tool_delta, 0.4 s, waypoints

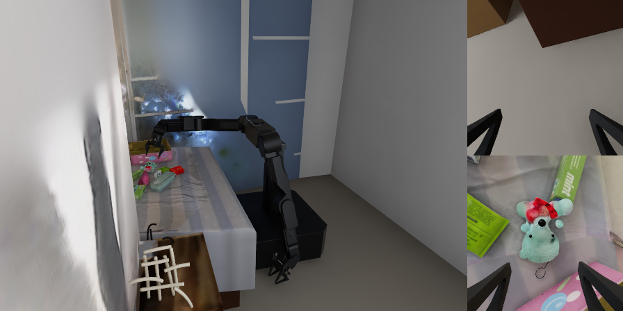R -525 703 1773, -28 89 -35, -96 -29 2, 75. L 230 1288 1322, -71 58 -39, -24 32 92, 99. Base. Camera 796, 0 37 93, 100 0 0

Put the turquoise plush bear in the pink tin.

R497500554500500501501 L500500500 B500500500
